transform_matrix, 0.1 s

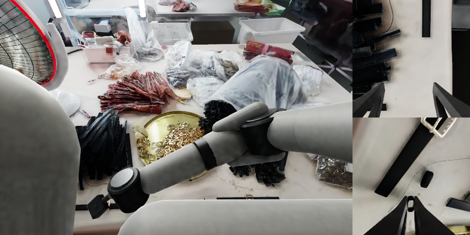R 274 195 23, 14 4 -99, 78 61 13, 8. L 269 450 103, 1 -33 -94, -100 -2 0, 59. Base. Camera 63 63 590, 69 -1 -72, -1 -100 1
right matrix: -0.606 0.784 0.136 0.274 0.794 0.607 0.037 0.195 -0.054 0.130 -0.990 0.023; gripper: 0.008
left matrix: 0.020 -1.000 0.012 0.269 -0.943 -0.022 -0.333 0.450 0.333 -0.004 -0.943 0.103; gripper: 0.059
base: 0.000 0.000 0.000

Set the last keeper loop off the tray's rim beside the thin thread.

right matrix: -0.602 0.787 0.139 0.274 0.797 0.602 0.042 0.197 -0.050 0.136 -0.989 0.021; gripper: 0.000
left matrix: 0.020 -1.000 0.010 0.269 -0.943 -0.022 -0.332 0.450 0.332 -0.003 -0.943 0.103; gripper: 0.060
base: 0.000 0.000 -0.001
